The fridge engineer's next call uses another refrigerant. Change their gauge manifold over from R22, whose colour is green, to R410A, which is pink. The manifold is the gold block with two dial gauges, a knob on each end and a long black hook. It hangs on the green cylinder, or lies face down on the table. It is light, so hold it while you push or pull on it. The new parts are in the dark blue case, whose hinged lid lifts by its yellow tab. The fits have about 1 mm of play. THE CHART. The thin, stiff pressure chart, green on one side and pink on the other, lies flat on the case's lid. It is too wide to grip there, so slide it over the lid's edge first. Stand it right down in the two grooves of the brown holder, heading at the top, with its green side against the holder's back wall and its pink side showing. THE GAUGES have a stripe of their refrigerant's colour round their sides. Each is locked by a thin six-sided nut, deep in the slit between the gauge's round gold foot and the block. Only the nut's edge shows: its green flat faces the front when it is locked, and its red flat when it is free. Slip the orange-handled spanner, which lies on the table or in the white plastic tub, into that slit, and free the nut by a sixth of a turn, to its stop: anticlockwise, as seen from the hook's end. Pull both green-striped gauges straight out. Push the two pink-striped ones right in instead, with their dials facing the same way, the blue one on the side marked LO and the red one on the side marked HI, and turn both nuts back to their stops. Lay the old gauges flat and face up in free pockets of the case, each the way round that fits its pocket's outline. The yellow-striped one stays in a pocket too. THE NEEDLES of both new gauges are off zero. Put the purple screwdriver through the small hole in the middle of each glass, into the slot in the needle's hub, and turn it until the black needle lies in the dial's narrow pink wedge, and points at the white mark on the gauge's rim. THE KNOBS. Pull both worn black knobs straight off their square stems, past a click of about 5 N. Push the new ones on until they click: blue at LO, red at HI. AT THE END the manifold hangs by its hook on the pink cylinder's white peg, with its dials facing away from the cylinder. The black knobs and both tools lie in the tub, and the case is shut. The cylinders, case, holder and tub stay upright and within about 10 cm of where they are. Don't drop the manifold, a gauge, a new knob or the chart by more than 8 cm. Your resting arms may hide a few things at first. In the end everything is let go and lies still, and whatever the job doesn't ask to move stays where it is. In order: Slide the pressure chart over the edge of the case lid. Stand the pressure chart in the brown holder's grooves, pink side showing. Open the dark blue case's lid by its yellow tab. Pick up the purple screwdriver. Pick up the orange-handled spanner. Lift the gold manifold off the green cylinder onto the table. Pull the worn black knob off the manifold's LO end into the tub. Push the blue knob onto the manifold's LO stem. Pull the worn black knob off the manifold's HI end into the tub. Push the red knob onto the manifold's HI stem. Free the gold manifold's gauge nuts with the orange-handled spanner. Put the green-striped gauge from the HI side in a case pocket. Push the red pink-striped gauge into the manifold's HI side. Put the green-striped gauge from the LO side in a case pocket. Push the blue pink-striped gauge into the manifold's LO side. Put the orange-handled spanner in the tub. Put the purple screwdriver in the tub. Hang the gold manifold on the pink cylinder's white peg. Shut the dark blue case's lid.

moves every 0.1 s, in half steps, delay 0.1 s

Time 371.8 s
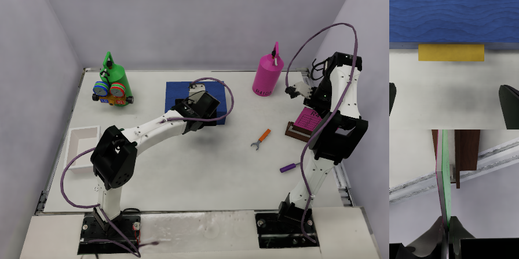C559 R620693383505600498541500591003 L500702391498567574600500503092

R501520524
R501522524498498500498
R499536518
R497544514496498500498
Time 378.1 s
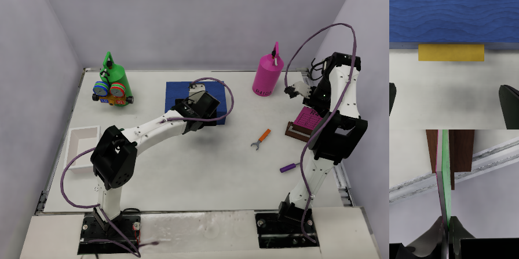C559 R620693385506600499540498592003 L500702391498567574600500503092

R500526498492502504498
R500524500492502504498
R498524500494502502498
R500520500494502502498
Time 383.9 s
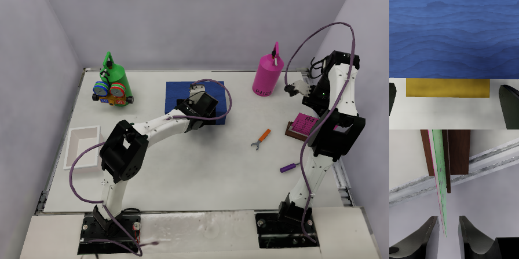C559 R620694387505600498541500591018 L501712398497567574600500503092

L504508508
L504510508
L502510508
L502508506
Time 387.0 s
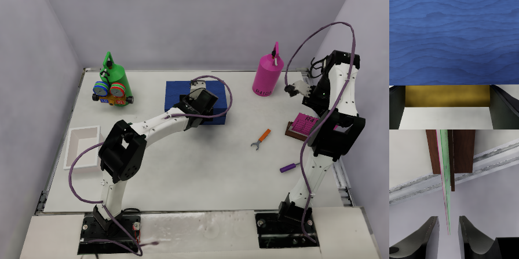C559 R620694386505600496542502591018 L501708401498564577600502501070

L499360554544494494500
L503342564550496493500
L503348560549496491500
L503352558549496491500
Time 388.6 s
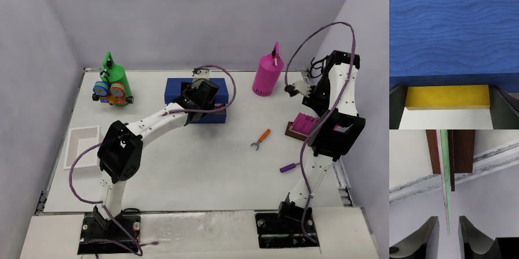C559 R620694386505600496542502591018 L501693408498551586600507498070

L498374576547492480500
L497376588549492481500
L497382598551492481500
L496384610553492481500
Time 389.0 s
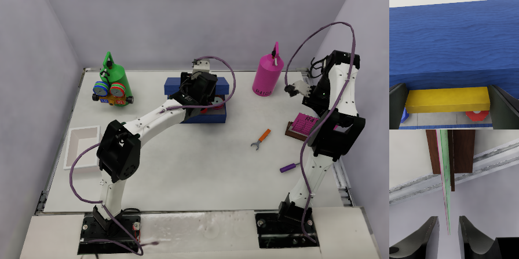C559 R620694386505600496542502591018 L502684415500541591600506498070

L496396614551494485500
L496418610547496488500
L498434606542498492500
L498452604540500494500
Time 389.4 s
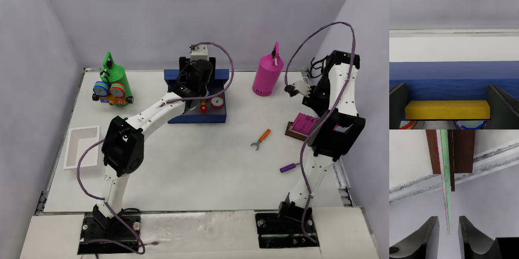C559 R620694386505600496542502591018 L501673429498523597600501501070

L499464602538500496500
L497480598534502500500
L497492590530502502500
L498500568522504503500
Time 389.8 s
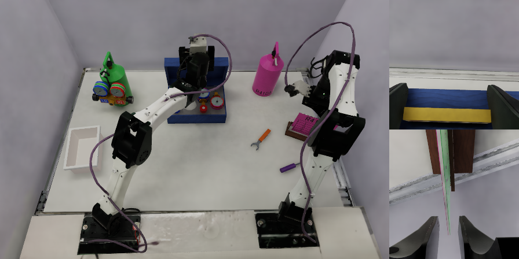C559 R620694386505600496542502591018 L501668444496507600600498504070

L499510556516504505500
L499518548510506507500
L500522546508506506500
L502524542506506506500
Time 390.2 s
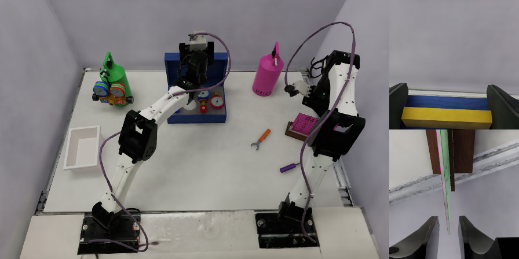C559 R620694386505600496542502591018 L501668451495498600600497505070

L502528536502506506500
L500528530500506506500
L501528528500506506500
L501528528498506506500
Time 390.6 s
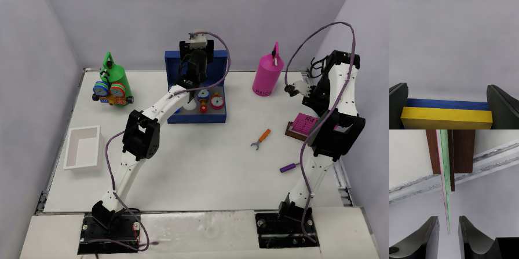C559 R620694386505600496542502591018 L501669455495495600600497505070

L502528530498506506500
L501528528496506506500
L501528520496508506500
L501526514496508506500
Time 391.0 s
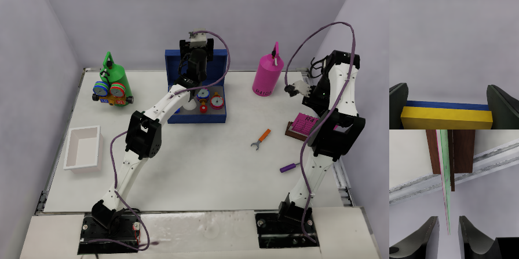C559 R620694386505600496542502591018 L500669458494494600600497506070

L501526510496508506500
L501526510496508506500
L501526510496508506500
L501526510496508506500
L501526510496506506500
L502526508496506506500
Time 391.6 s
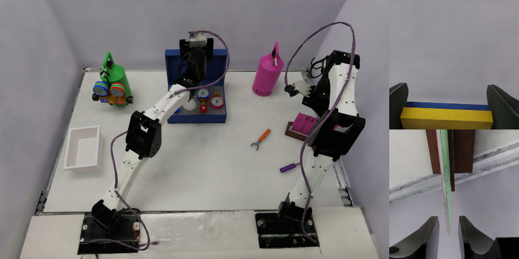C559 R620694386505600496542502591018 L501669459496494600600497504069

L502524506496502504500
L500522504496500504500
L500522502494498504500
L500522500494498504500
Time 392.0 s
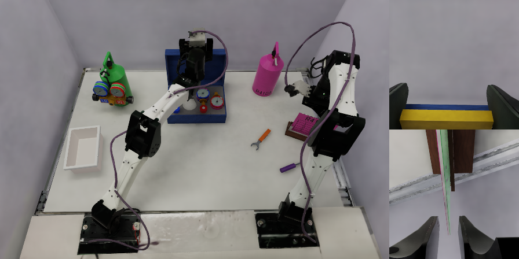C559 R620694386505600496542502591018 L501670460498493600600497502069

L500522500494498504500
L500520500494498504500
L500520500494498504500
L500520500494498504500
L500520498494498504500
L500520498494498504500
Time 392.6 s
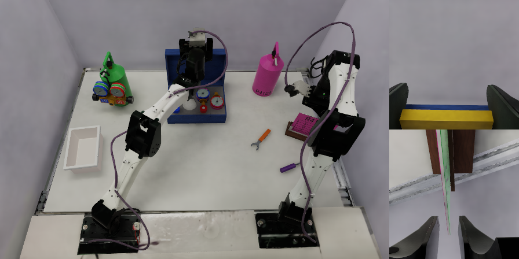C559 R620694386505600496542502591018 L501670460498493600600497502069

L500516498494498504500
L500516498
L500516498
L500516498
L500516498
L500514498
L498514500
L498514500
L498514500
L500514500
L500514500
R493492490506528496516 L498514498
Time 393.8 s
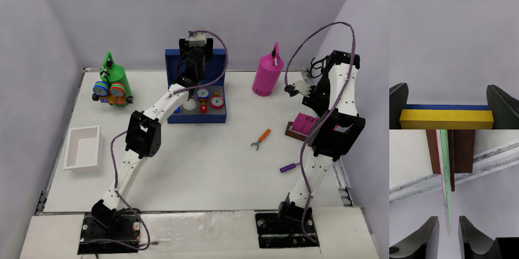C559 R620694386505600496542501591018 L501670460498493600600498502069

R485484479510556493516 L498512498
R478492469515574491512 L498508498500498500524
R472494460519582489500 L496502498502498498524
R472496454521584489500 L493492474504496494518
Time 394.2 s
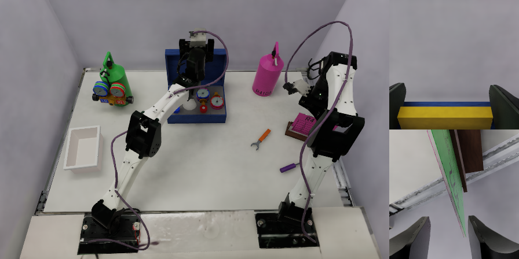C559 R618695383506600496560499580033 L501671460499494600600500501082

R474498459523586487500 L489490449504496494500
R474504463523586489500 L487490411496494494492
R474514463521586489500 L486492385490492495495
R474516465523584491500 L496512358480492495492
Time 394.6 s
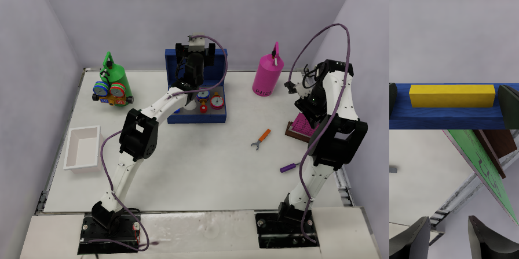C559 R613697376510599499585492552033 L499671453498495600600500501087

R474516465526584491500 L503530338470494496492
R476514465528584492500 L505524328470496492495
R476514467530586492500 L503436334491494476492
R478516469530586492500 L500364344508490460492
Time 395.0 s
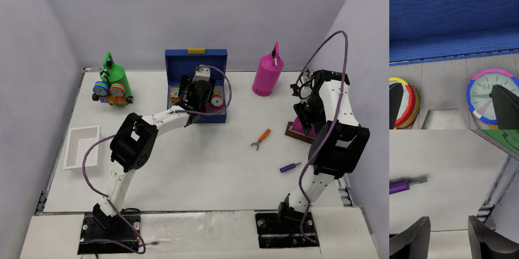C559 R608700370514599501598486516033 L499702425495531595598520499078

R478520469528584492500 L504342354515486453495
R478524469528584492500 L512362356513486453492
R478526469528584492500 L516398355506488456492
R478526469530584492500 L517406409512492459492
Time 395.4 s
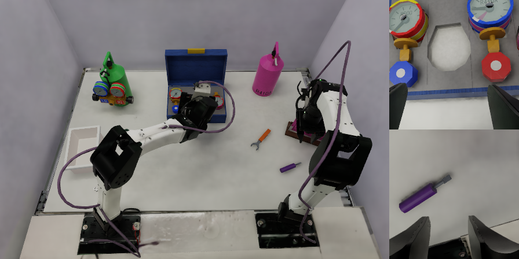C559 R604704363518598504596484478033 L498698398494542591598519498068

R478528471532584492500 L518398465522492457492
R480530471532584492500 L519386511528492455492
R479532473532584494500 L517382527532490456492
R482534471534584494500 L518380529532490456492
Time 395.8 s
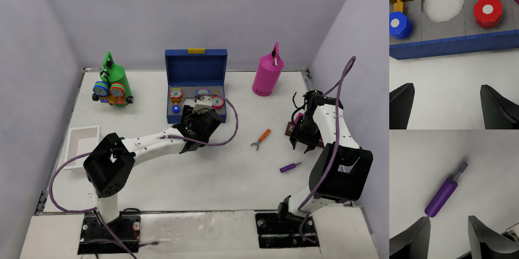C559 R599709357522597507581486443033 L499701386494547588598519497057

R482536471536584494500 L518378529532490456492
R480538463534578496500 L518378529534492458492
R480538459532572496500 L520378529534492458494
R489526473524552495500 L520380529532492458500
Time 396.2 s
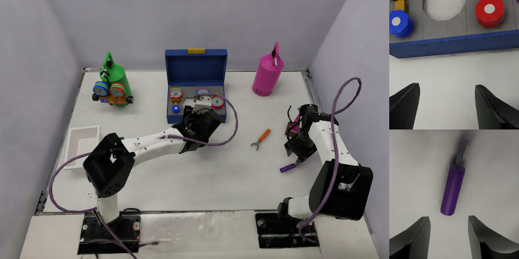C559 R594715350526596510555494417033 L499700386493547588598518498047

R499516490516534495500 L522392529530494460500
R508506504510520495500 L525414525526496467500
R512508503504512494500 L525442521519500475500
R510508499502508494500 L523468515513502483500
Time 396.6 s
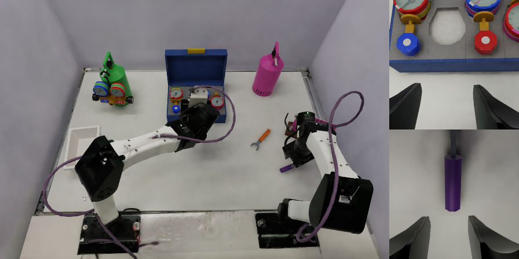C559 R592716348527595513541501409033 L499689389495539592600506503045

R510508497500506494500 L520484509509502488500
R510508495500504494500 L514492507504502492500
R506506494 L510498503
R504502496 L506502500
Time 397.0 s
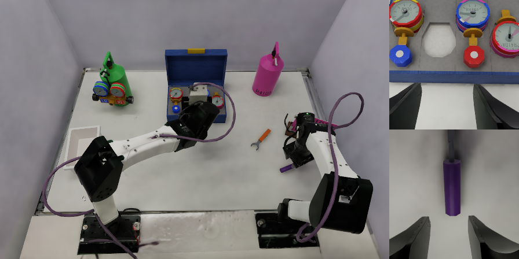C559 R593717348529595513538500408033 L501685390497535594600500503045

L504506498
L504506498
L504506498
L502506498
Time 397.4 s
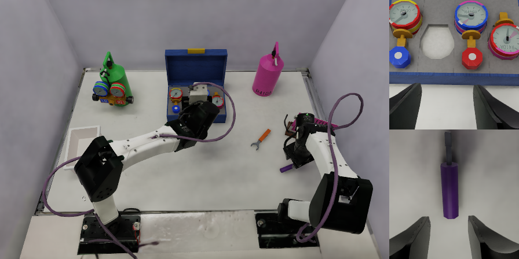C559 R594717348531594513538500407033 L501685390497534594600499503045

L502506498
L502506498
L502506498
L502506498
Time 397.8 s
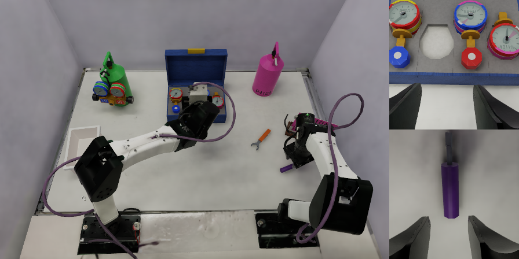C559 R594717348531594513538501407033 L501685390498534594600499503045

L502506498
L500506498
L500508498
L498508500
L498506500
R506524508502498500500 L498506500
R511540517504498500500 L500506500
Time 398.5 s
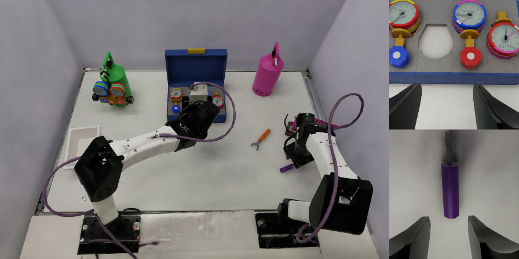C559 R594717348531594513538501407033 L501685390498535594600499502045

R513548523508498500500 L500504500
R513546523506500500500 L500504500
R511540521
R509534517
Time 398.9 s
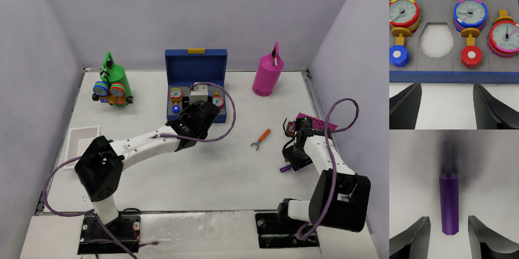C559 R595724348531594514539501408033 L501685390498535594600500502045

R505524514
R505520512502500502500
R503518510
R504522506
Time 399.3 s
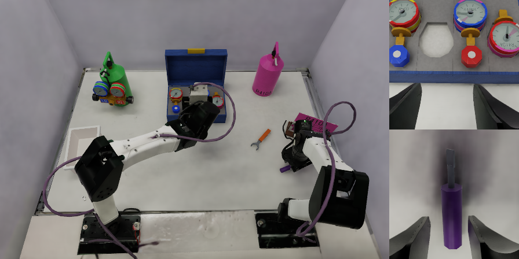C559 R595727349531594515538502408033 L501686390498535594600500502045

R502524502498500504500
R502522502
R500516502498500504500
R498510500496498504500
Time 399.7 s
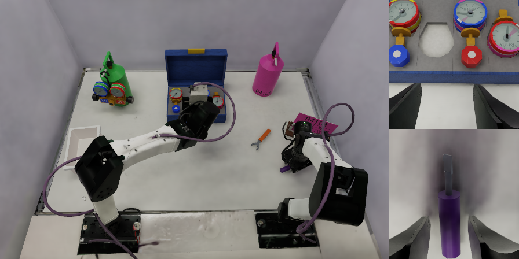C559 R596730349531594514538501408033 L501686390498535594600500502045

R498508500
R498506502
R498506502
R498504502
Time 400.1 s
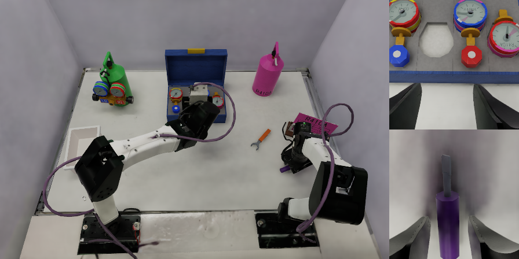C559 R596731348531594513539500408033 L501686390498535594600500502045

R498504502
R498504504
R498500504502500502466
R500498506502500502466
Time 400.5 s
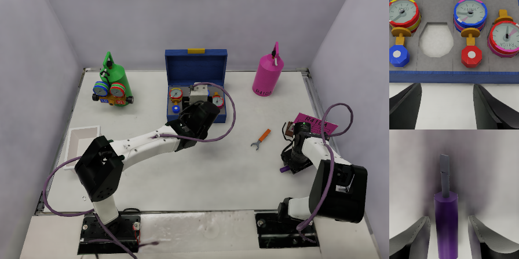C559 R595731348530595512539499408027 L501686390498535594600500502045

R500496506504502500479
R502496506502502500483
R502496506502500500483
R502496506502500498483
R502496506
R502496506
R502496504
R502496504
R502496504
R502496504
R502496504
R502496502
R504498502
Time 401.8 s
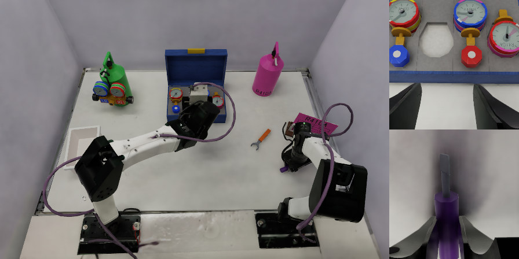C559 R595731348530595512539500408017 L501686390498535594600500502045

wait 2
R499470490496504500490 L461506510503516522500
R495440478492506502490 L425512522506530544500
R450434489494506500490 L382522528509538563500
R408446495496504500490 L362500533514540567500
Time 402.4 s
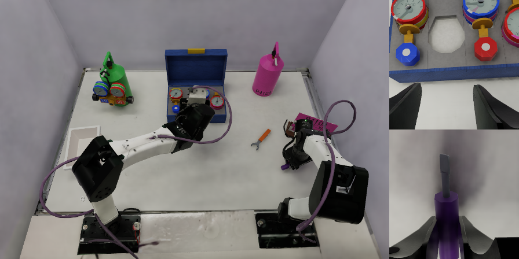C559 R595726350530594513538501407017 L494692391499538593599513496045

R358480496492496502490 L366482533520540567500
R340502495490496503490 L374478533524540569500
R342512496490500501490 L378484534526538573500
R346514498490502499490 L376492531526536577500
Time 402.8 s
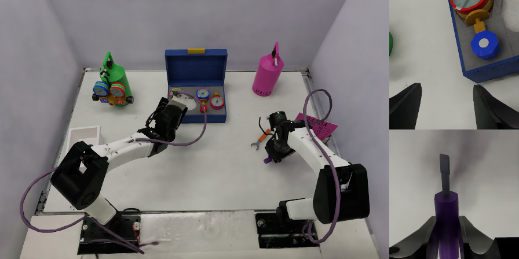C559 R573720354528594518547503412017 L470697395499536593588545483045

R346510504492502500490 L378488532528534578500
R345508510494500500490 L378482534530532578500
R371528509496500498490 L382474534532528580500
R400548503496500498490 L386472534534526582500
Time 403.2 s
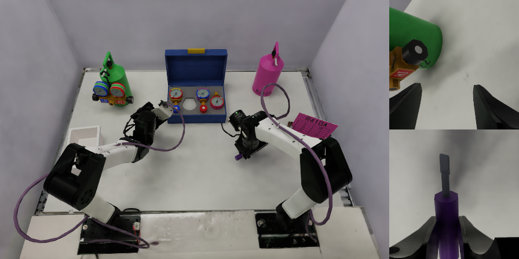C559 R545721359524595521553505415017 L447704398497533594562575476045

R454562492492504496490 L390480532532524584500
R484564491494504494490 L390490530527520586500
R503542490494504496490 L388494528525516585500
R511530483494502494490 L390488526524512583500
